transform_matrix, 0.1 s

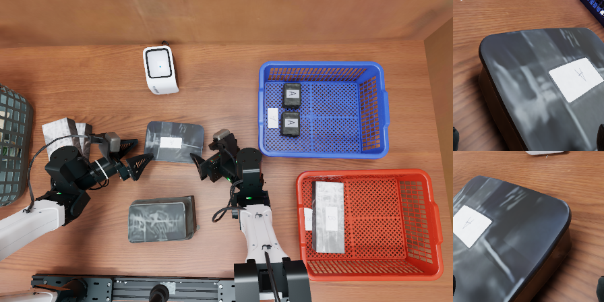R 398 -110 53, 56 70 -43, 55 -71 -43, 86. L 396 79 52, 55 -70 -46, -54 -71 45, 86. Camera 305 -196 699, 13 4 -99, 1 -100 -4
right matrix: 0.614 0.554 0.562 0.398 -0.003 -0.711 0.704 -0.110 0.789 -0.434 -0.435 0.053; gripper: 0.086
left matrix: 0.639 -0.538 0.550 0.396 0.001 -0.714 -0.700 0.079 0.769 0.448 -0.456 0.052; gripper: 0.086

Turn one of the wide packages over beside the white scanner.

right matrix: 0.626 0.506 0.594 0.389 -0.038 -0.740 0.671 -0.101 0.779 -0.443 -0.444 0.052
left matrix: 0.639 -0.578 0.508 0.395 -0.036 -0.682 -0.731 0.075 0.768 0.449 -0.456 0.052
